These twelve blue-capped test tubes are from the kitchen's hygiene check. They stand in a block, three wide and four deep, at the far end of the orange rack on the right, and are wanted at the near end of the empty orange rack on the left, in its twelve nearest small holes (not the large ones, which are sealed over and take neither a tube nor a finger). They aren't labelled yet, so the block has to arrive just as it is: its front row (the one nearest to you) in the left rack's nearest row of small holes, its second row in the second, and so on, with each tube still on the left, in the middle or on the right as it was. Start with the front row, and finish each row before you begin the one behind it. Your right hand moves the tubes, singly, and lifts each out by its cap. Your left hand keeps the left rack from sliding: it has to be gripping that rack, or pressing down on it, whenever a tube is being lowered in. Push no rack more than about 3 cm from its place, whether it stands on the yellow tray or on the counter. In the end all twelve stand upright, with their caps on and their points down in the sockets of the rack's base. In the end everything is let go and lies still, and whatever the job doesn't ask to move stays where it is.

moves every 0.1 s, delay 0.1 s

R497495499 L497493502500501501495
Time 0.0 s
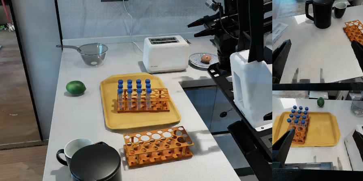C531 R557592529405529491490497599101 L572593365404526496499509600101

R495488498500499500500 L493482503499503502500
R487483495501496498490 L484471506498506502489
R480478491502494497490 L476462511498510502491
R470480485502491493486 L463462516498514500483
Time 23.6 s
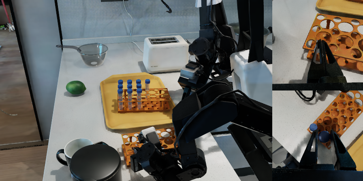C531 R538623428459574446420500561020 L498649412454529584588505547000

R500513500 L507515497498499494500
R499516501 L507515497498499494500
R500518501 L506515497499499493500
R500521502 L507516497499498494500
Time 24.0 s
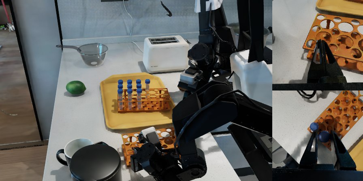C531 R538628427460574446420501560020 L498649412454529584588505547000

R500522502 L507515497498498494500
R500521501 L507515497498499494500
R500520501 L507515497498499493500
R500515500 L507515497499499494500
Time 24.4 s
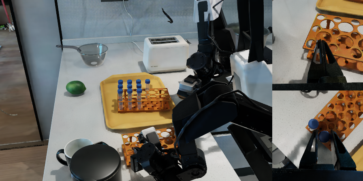C531 R538636427460574446420501560020 L498649412454529584588505547000

R499512501 L507515497499498494500
R500506500 L507515497499498494500
R499503501 L507515497498499494500
L507515497498499494500
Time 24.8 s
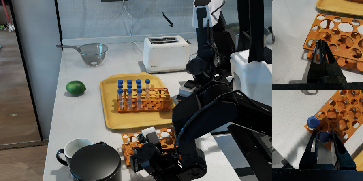C531 R538639427460574447420500560020 L498649412454529584588505547000

L507515497498499494500
L507515497499498494500
L507515497499498494500
L507515497498499494500
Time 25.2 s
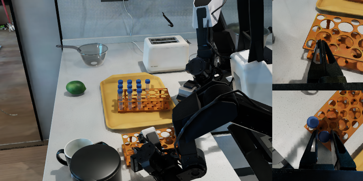C531 R538639428460574447420500560020 L498649412454529584588505547000

L507515497498499494500
L507515497499499493500
L507515497499498494500
L507515497499498494500
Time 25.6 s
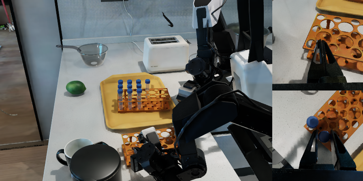C531 R538639428460574447420500560020 L498649412454529584588505547000

R500500500500500500514 L507516497498499494500
R500500500500501500505 L507515497498499494500
L507515497498499493500
L507515497499499493500
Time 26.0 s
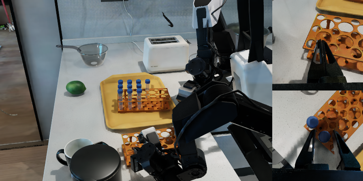C531 R538639428460574447420500560025 L498649412454529584588505547000

L507515497499498494500
L507515497499498494500
L507515497498499494500
R500493499499500501500 L507515497498499494500
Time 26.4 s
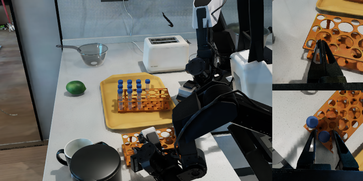C531 R538639428460574447420500560024 L498649412454529584588505547000

R500485498 L507516497498499494500
R500479498 L507516497499499494500
R499474498 L507515497499498494500
R496470507 L507515497499498494500
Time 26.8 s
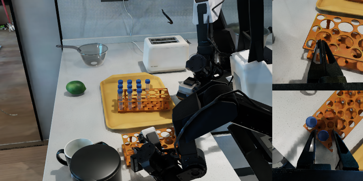C531 R538635428459575448420499561024 L498649412454529584588505547000

R493469518499501500500 L507515497498499494500
R486473535499503500500 L507515497498499494500
R482481549500504499500 L507515497498499493500
R478490559501504500500 L507515497499498493500
